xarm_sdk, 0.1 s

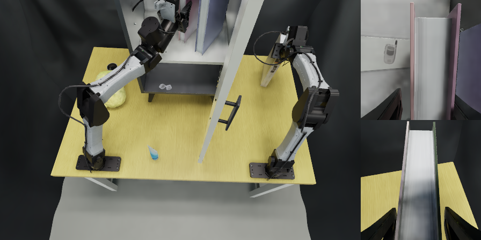R 535 -440 215, 70 -13 -70, -19 -98 0, 54. L 471 34 498, 84 -45 31, -48 -88 4, 46. Camera -232 18 997, 43 1 -90, 4 -100 1
right.set_servo_cartesian([534.6, -440.2, 214.7, 180.0, -45.7, -10.8])
right.set_gripper_position(470)
left.set_servo_cartesian([471.0, 34.1, 497.8, 7.2, -71.9, 144.5])
left.set_gripper_position(400)

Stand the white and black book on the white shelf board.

right.set_servo_cartesian([535.9, -439.4, 205.2, 179.8, -45.0, -10.1])
right.set_gripper_position(100)
left.set_servo_cartesian([483.7, 22.2, 453.8, 2.4, -80.0, 149.2])
